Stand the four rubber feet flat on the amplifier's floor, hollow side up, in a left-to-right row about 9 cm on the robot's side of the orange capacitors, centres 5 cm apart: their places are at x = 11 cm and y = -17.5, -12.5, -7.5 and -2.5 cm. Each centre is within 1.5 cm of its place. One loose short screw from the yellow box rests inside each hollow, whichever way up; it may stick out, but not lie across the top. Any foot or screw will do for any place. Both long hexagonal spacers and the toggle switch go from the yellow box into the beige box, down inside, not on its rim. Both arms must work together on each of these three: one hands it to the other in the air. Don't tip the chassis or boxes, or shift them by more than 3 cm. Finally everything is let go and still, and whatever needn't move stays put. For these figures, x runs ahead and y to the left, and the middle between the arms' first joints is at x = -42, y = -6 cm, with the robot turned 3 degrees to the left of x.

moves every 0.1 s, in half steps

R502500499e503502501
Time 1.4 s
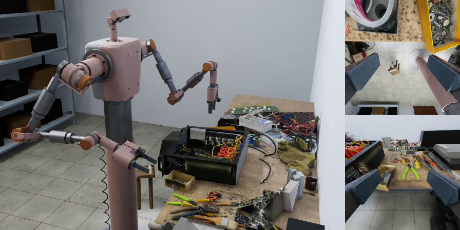C520 R477688596589534468466502406078e330666637 L563689781499600497465497406078e510669810

R508506497499500504500e513510502
R517508494500502506500e527520503
R524508491498502507500e538528505
R530508489500502511500e551534507
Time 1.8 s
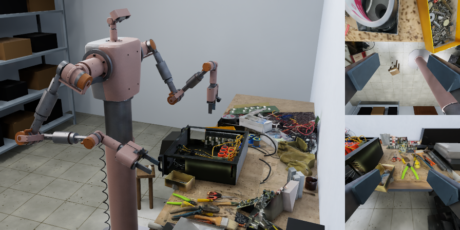C520 R480689595587537468465499406078e334669637 L563689781499600497465497406078e510669810

R536508489500502513500e565540508
R541504489499502515500e576542509
R543500489501504515500e586542507
R543496490501504515500e594540506
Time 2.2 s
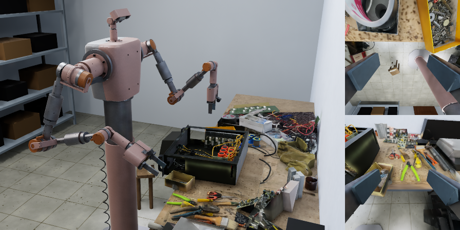C520 R488691593581548466464495407078e352679639 L563689781499600497465497406078e510669810

R542494493502502518500e603538507
R542488498504502518500e611534506
R540480500506502517500e615528507
R539476507508502516500e619520505
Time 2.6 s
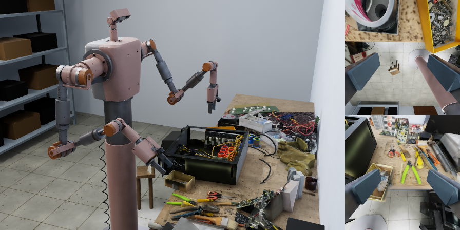C520 R495689593572560466463492407078e373685640 L563689781499600497465497406078e510669810

R535470513508502516500e618512503
R530468519508500516500e617504504
R525464523512498515500e613498506
R521464528512496515500e608492505
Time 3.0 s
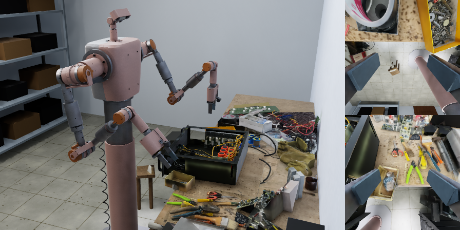C520 R500683597564571471464493407078e396686641 L563689781499600497465497406078e510669810

R518462532511496513500e598486505
R514462533510496511500e589484504
R510464533510496509500e576482504
R507468530509496507500e566482506
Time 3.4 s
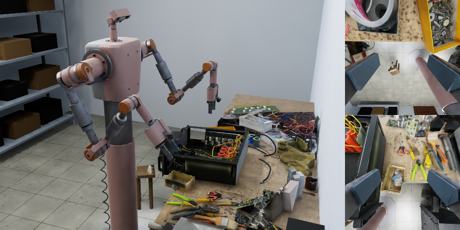C520 R502676603558578477467497406078e413683641 L563689781499600497465497406078e510669810

R505474526508496505500e553484504
R503480520506496504500e539486503
R503488514e524492502
R502496506e511496500
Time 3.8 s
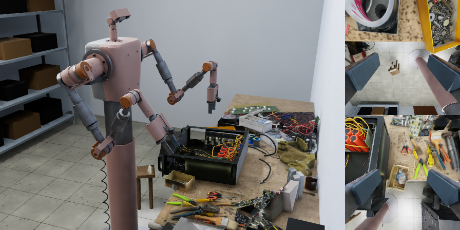C520 R502672606556580480468499405078e421681642 L563689781499600497465497406078e510669810

hold
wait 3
R511500517505498502500e511496500
R533498556511494502500e529490502
R557494605517488505500e544482505
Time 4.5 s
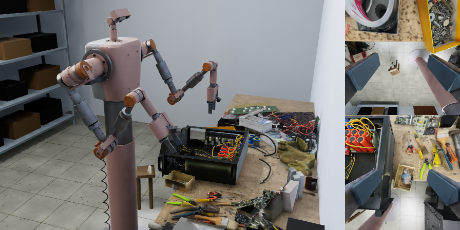C520 R505672610556582484469503405078e423680642 L563689781499600497465497406078e510669810

R569490647521482511500e564472506
R566486674521480516500e577462506
R550484682515482522500e582454508
R528488671505484526500e582448508
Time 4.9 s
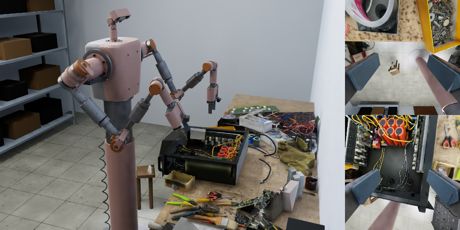C520 R518670649544590504478515404078e439671643 L563689781499600497465497406078e510669810

R511492647495490527500e577446508
R497496614487496528500e569446509
R489498581483498523500e558450508
R489500551485502516500e543462506
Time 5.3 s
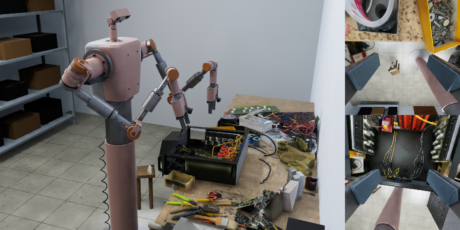C520 R517670670526596498477504403078e452661645 L563689781499600497465497406078e510669810

R493500528488502509500e525476504
R500500511495500504500e511490500
R501500502
hold
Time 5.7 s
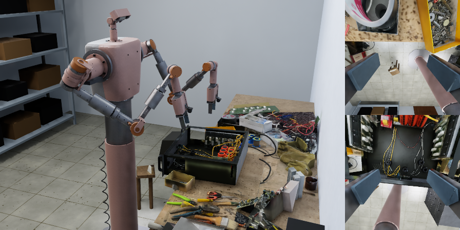C520 R517670673524597494477500403078e455659645 L563689781499600497465497406078e510669810

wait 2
R503514501501502504500e496504501
R510554503505506513500e491510503
R513604502510514526500e483516506
R503642503512518534500e476520511
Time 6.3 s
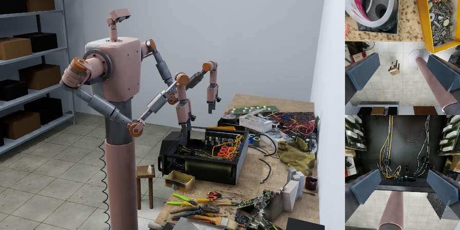C520 R519684673511599497470501405078e453660646 L563689781499600497465497406078e510669810

R489652506511518536500e474522512
R477636508510516533500e480516509
R480590503506510521500e487512505
R488538502501504508500e492506503
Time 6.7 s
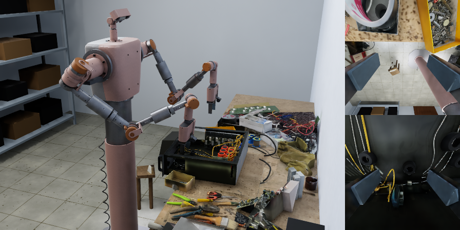C520 R516708674492600503461499408078e449664648 L563689781499600497465497406078e510669810

R496508501
hold
hold
hold
R500514500502500499488
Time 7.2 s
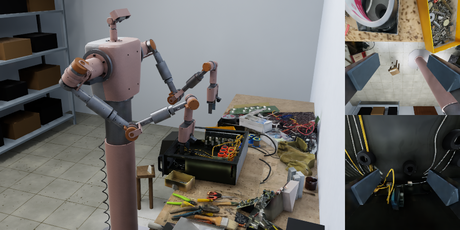C520 R516708674493600503460500408074e449664648 L563689781499600497465497406078e510669810

R500526500503500501488
R498532501
R496536501e500506470
R496530499e501506463
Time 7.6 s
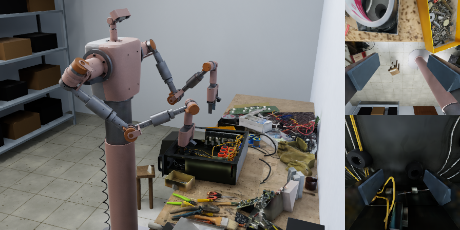C520 R515715675492600504460501408067e448665646 L563689781499600497465497406078e510669810

R496526495
R499516498
R500510500
R500504500500500500460e506498481
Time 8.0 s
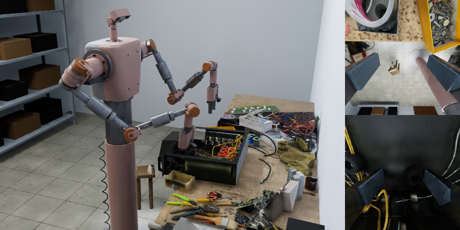C520 R516717675492600504460500408067e448666643 L563689781499600497465497406078e510669810

R500502500500500500460e506498481
R499502498497498499471
R499500498499498498487
R500500500500500500488
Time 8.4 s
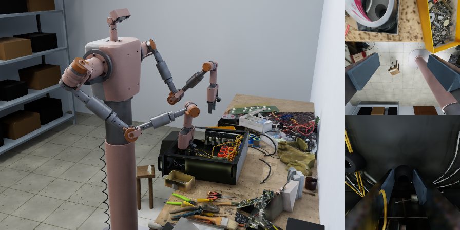C520 R515718675492600504461500408030e448666641 L563689781499600497465497406078e510669810

R500500500500500500488
R500500500500500500488
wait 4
R502472499
R506444498
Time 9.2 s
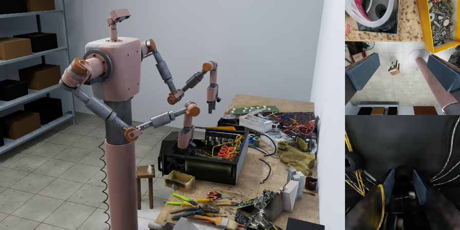C520 R515715674492600503460500408030e449665641 L563689781499600497465497406078e510669810

R506460500
R503488501e509494488
Re504496488
hold
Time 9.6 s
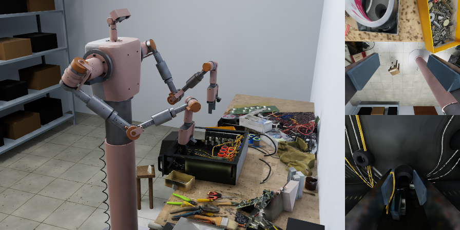C520 R516711675492600504461500408030e451663640 L563689781499600497465497406078e510669810

hold
hold
R510502492e507494495
R537504474e524478489
R564504453e541460483
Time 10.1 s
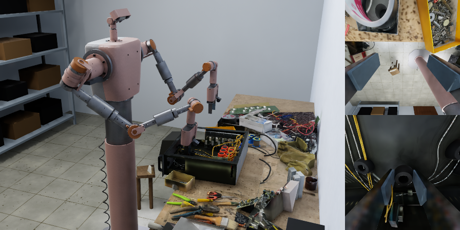C520 R519712673492600504461500408030e453662639 L563689781499600497465497406078e510669810

R580502439e552446479
R580498434e552440479
R566496442e544446482
R541496461e528464490
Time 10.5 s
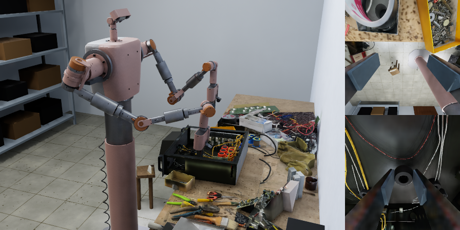C520 R535712659492600503461500408030e463651634 L563689781499600497465497406078e510669810

R517496483e513484495
R503498497
hold
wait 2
R500518500
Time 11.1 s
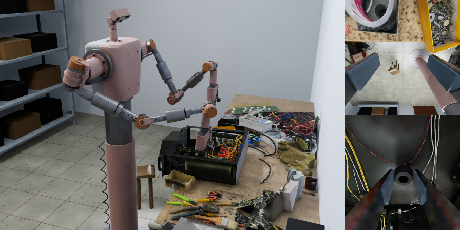C520 R537712658492600504460500408030e464649634 L563689781499600497465497406078e510669810

R500532500498500501490
R500524500
R500514500
R500510500
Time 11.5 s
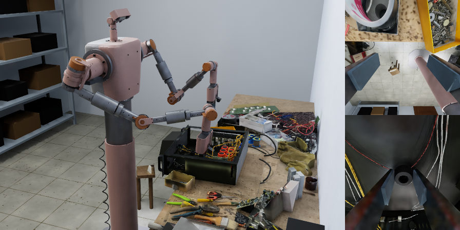C520 R537716657492600503460500408030e464649634 L563689781499600497465497406078e510669810

R498506501500500500515
R497504499500500500515
R499502498500500500505
hold
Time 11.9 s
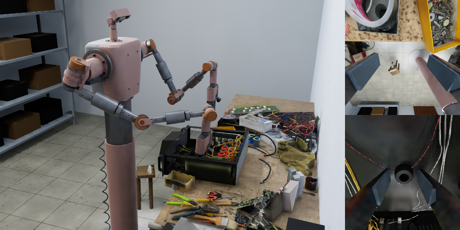C520 R537717658492600503460500408044e464650634 L563689781499600497465497406078e510669810

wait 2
R502476499
R504452499
R504466499
R504490501
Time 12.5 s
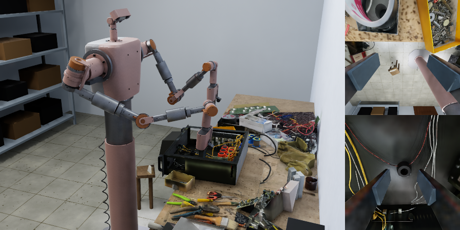C520 R538711658492600503461499408044e465648634 L563689781499600497465497406078e510669810

hold
hold
R497498497497500499500e497506497
R485496488493500498500e487518494
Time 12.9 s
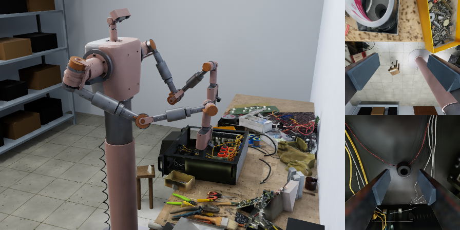C520 R537710657493600502461499408044e464649633 L563689781499600497465497406078e510669810

R471494479488500496500e474532488
R456494473483500494500e463546481
R444494474480498492500e456550480
R437492478480498492500e453550481
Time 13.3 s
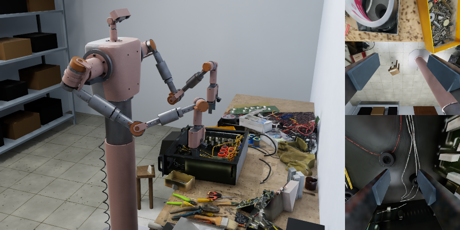C520 R527709652497599489460489409044e457658630 L563689781499600497465497406078e510669810

R437492485482500492500e453544483
R447494490486500492500e461536487
R466496493492498496500e476522492
R486500497e490508497
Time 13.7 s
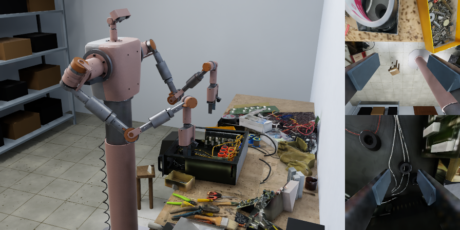C520 R518707650501598481460483410044e450664628 L563689781499600497465497406078e510669810

hold
hold
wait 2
R500528494
R499554485497502499500
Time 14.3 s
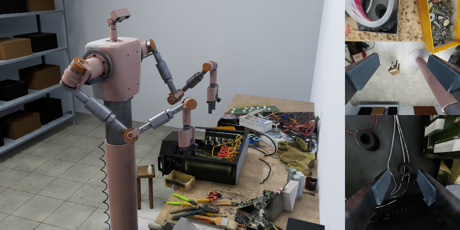C520 R518711650502598481460483410044e449665627 L563689781499600497465497406078e510669810

R495548487
R497530492
R499516496e500498483
R499510498e504496482
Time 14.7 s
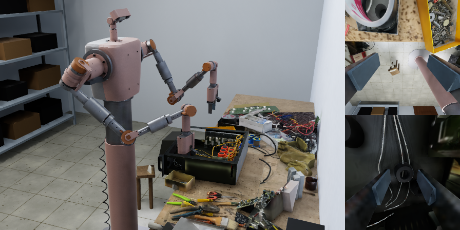C520 R517717648501598480459482410044e447667626 L563689781499600497465497406078e510669810

R501504497500498500473
R502500499500500500473
R500500500500500500488
R500500500500500500488
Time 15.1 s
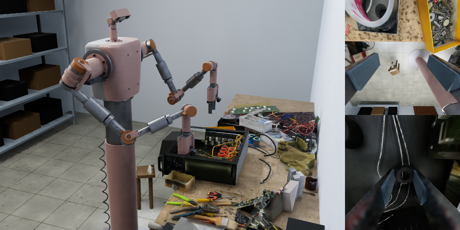C520 R517718648501598480459482410030e447666625 L563689781499600497465497406078e510669810

R500500500500500500488
R499472504
R500444511
R510442516504500499490
R516448515508500497490
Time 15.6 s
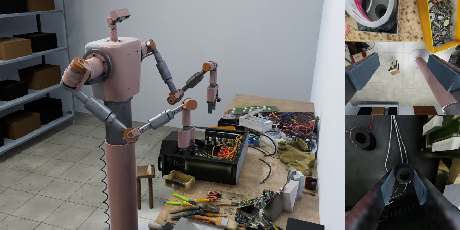C520 R518708649502598481459483410030e450664625 L563689781499600497465497406078e510669810

R510472509
R503492503
Re503496490
Re503496490
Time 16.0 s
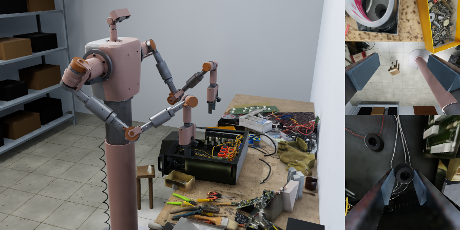C520 R519706651502599483459485410030e452662625 L563689781499600497465497406078e510669810

hold
R508502505e507494502
R527508526502496499490e521482511
R548514549503494501490e538466522
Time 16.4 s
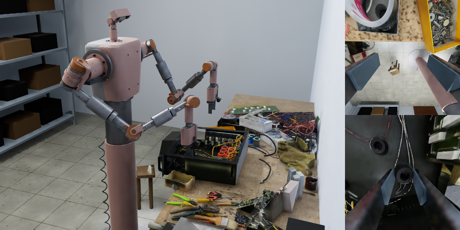C520 R523707654502599484461486409030e455660627 L563689781499600497465497406078e510669810

R559516563503496501490e551450535
R566516563e555440540
R565514555502500499490e552438543
R560510542e544440539
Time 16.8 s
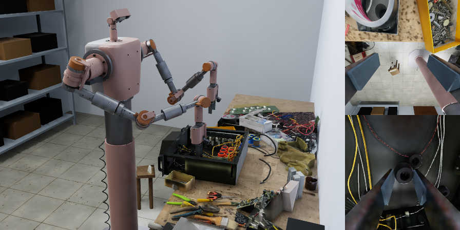C520 R536711666503599486462488408030e464649634 L563689781499600497465497406078e510669810

R548506527499504498490e536450534
R530502512e520468520
R511500502e509486507
hold
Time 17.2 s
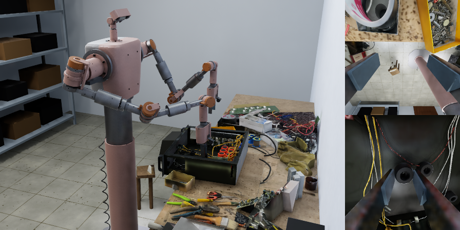C520 R541711669503599485460488409030e469643639 L563689781499600497465497406078e510669810

hold
hold
hold
hold
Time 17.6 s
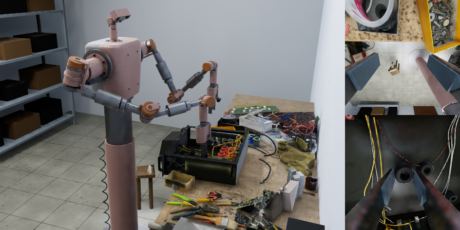C520 R541711669503599485460488409030e469643639 L563689781499600497465497406078e510669810

R500516500
R500532500500502500490
R498524501
R498514501
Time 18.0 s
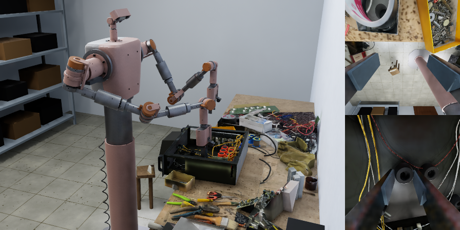C520 R542715669504599485459488409030e468644639 L563689781499600497465497406078e510669810

R500510500
R500508500500500500515
R500502500500500500515
R500500500500500500505
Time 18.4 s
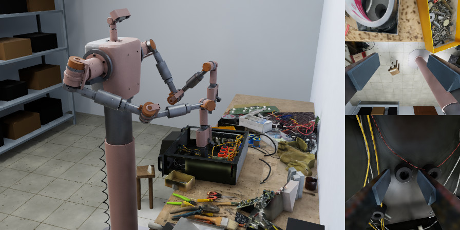C520 R542716669504599485459488409044e468644640 L563689781499600497465497406078e510669810

hold
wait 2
R497476503
R496454508
R502468506
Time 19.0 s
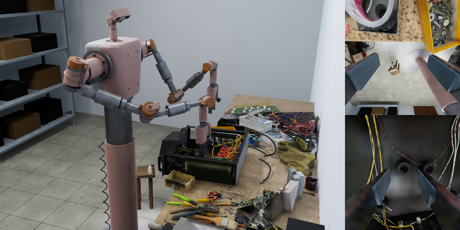C520 R541712670503599485460488409044e469643639 L563689781499600497465497406078e510669810

R503490501
hold
hold
R494498513502496499500e497504499
R478496544508484497500e488518496
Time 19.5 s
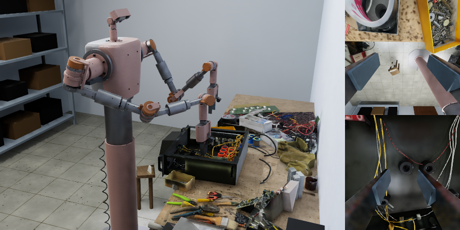C520 R541710673505599487462489408044e468644639 L563689781499600497465497406078e510669810

R456492578511472496500e478534493
R438490593514466497500e474540493
R434490586514466497500e474538493
R450494555510478498500e480528492
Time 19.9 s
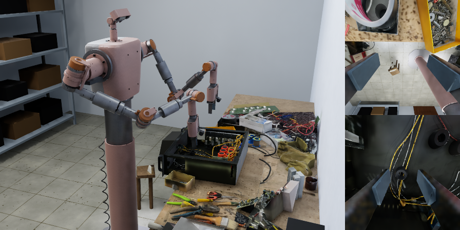C520 R529708690509600498483499401044e464650638 L563689781499600497465497406078e510669810

R478500521504492499500e490512497
R497500503
hold
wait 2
R501528496
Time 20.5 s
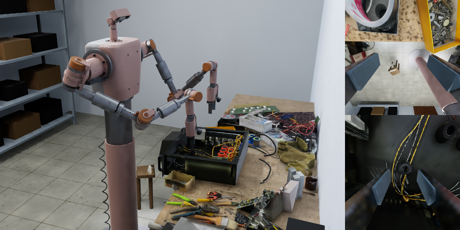C520 R528708692509600499486500401044e463651637 L563689781499600497465497406078e510669810

R504550492
R500542494
R501526496
R501522497
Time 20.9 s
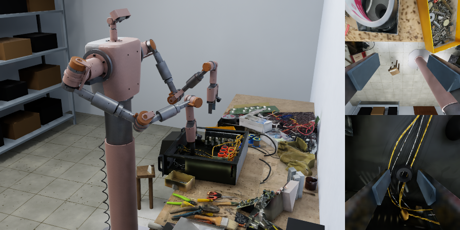C520 R528716691510600499485500401044e461654637 L563689781499600497465497406078e510669810

R501516497
R499510498
R500504500501500502474e495506508
R500502500501498502474e495506508
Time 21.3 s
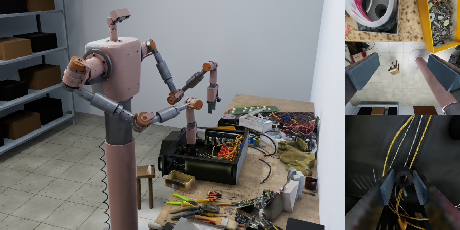C520 R529718689509600498486500401031e460655638 L563689781499600497465497406078e510669810

R500502500500500500488
R498500501500500500488
R498500501500500500488
R498472501
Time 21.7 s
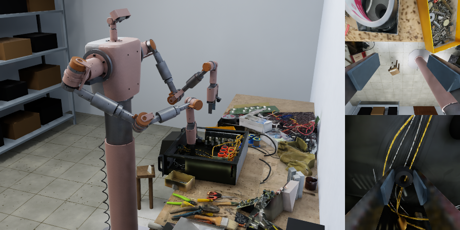C520 R528717690509600498486500401031e460655638 L563689781499600497465497406078e510669810

R496444501
R498462501
R500488500
hold
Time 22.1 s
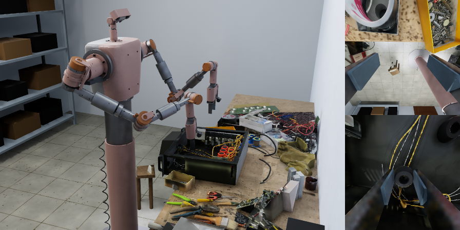C520 R528711690509600499486500401031e461653638 L563689781499600497465497406078e510669810

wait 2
R504502499500496500490e502498499
R515502494500486500490e508490499
R530504489501476502490e516480498
R543504482499468503490e523472498
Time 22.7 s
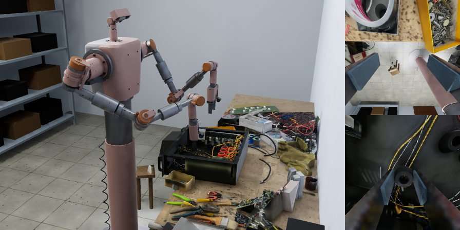C520 R532712688508600500501500400031e463651637 L563689781499600497465497406078e510669810

R549502478498464501490e525466499
R552500474500464500490e525466497
R554498472502466499490e524466495
R549496471501470497490e520468497
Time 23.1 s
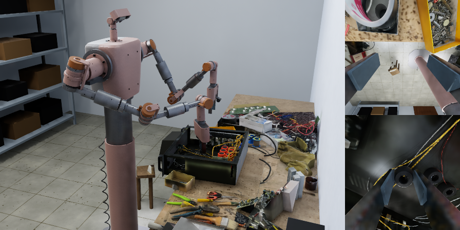C520 R541712684507600502526500403031e468645637 L563689781499600497465497406078e510669810

R539496477499476498490e516474498
R522498485500486500490e511482500
R509498495e504494501
hold
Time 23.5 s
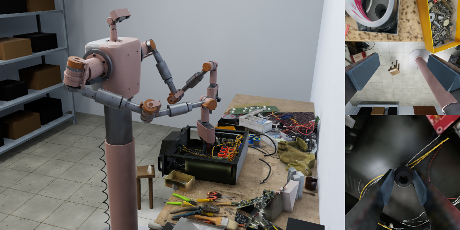C520 R546712681508600503537500407031e470641637 L563689781499600497465497406078e510669810

hold
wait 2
R502516499
R502532499
R500524500
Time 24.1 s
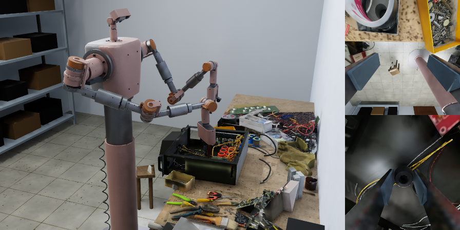C520 R547715681508600503537500407031e470642637 L563689781499600497465497406078e510669810

R498514501
R500510500e491512512
R500508500499500498514e491512512
R499504503500502500514
